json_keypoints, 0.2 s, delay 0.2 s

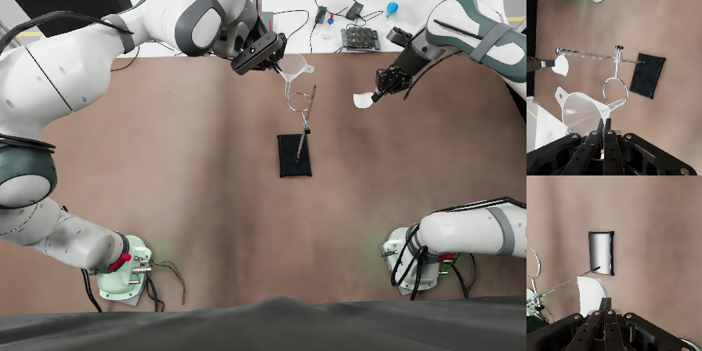R 410 -351 368, -15 41 -90, 0 -91 -41, 1. L 426 -33 482, 12 -48 -87, -22 84 -50, 3. Camera -154 22 1054, 40 -1 -91, -3 -100 0
{"right": {"points": [427.9, -399.8, 476.2, 410.3, -341.6, 372.2, 410.4, -360.6, 363.6]}, "left": {"points": [411.2, 25.6, 585.7, 423.4, -22.9, 476.0, 428.5, -42.2, 487.5]}}

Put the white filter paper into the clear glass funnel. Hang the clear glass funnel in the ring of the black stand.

{"right": {"points": [433.2, -396.5, 475.5, 414.1, -337.8, 372.1, 414.1, -356.0, 363.7]}, "left": {"points": [416.0, -2.0, 584.7, 426.8, -55.2, 477.2, 429.6, -72.0, 487.7]}}
